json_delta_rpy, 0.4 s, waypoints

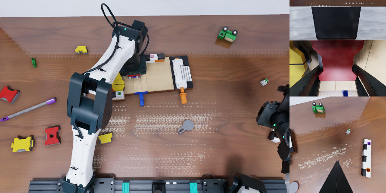R 247 -333 211, 69 -22 -69, -31 -95 -1, 0. L 436 94 46, 1 0 -100, 10 -99 0, 52. Camera 54 30 794, 35 2 -93, 0 -100 -2

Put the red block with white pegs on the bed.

{"right": {"position": {"x": 0.2, "y": -2.6, "z": -5.1}, "rotation": {"roll": 0.0, "pitch": 0.9, "yaw": -0.7}}, "left": {"position": {"x": -1.2, "y": 1.8, "z": -3.0}, "rotation": {"roll": 0.2, "pitch": 0.5, "yaw": 0.2}, "grip": 0.12}}
